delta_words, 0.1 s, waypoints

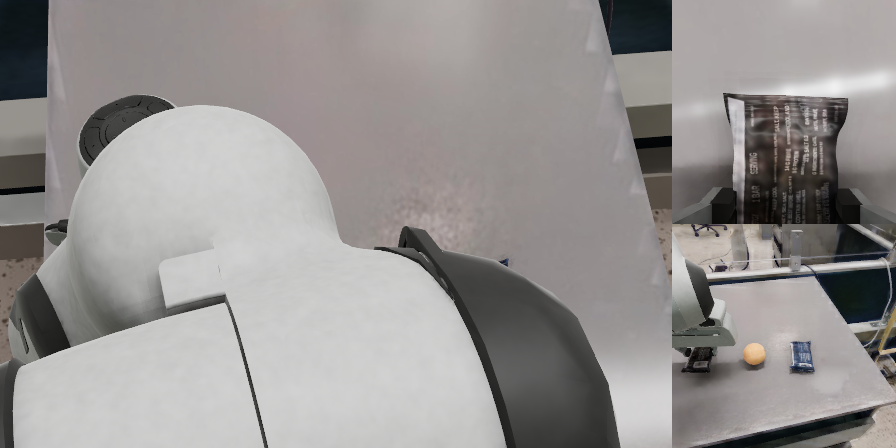R -133 860 323, 0 100 -1, 100 -1 -7, 50. Camera 908, 0 91 41, 100 0 0

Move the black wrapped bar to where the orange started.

R left 1 up 5 near 7 tipaway 0 close 3
